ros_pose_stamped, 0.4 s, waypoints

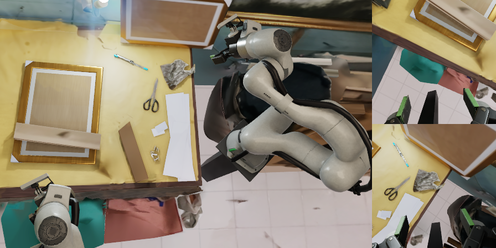R 347 -532 380, 46 0 -89, -1 -100 -1, 88. L 348 289 295, 33 -1 -95, -15 -99 -4, 87. Camera 140 137 1513, 7 -30 -95, -69 -70 17
right_pose: {position: {x: 0.3474, y: -0.5321, z: 0.3798}, orientation: {x: -0.972, y: 0.007, z: -0.236, w: 0.004}}
right_gripper: {position: 0.0876}
left_pose: {position: {x: 0.3484, y: 0.2891, z: 0.2947}, orientation: {x: -0.983, y: 0.075, z: -0.165, w: 0.007}}
left_gripper: {position: 0.0871}

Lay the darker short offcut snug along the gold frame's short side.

left_pose: {position: {x: 0.3472, y: 0.1387, z: 0.2283}, orientation: {x: -0.986, y: 0.141, z: -0.084, w: 0.008}}
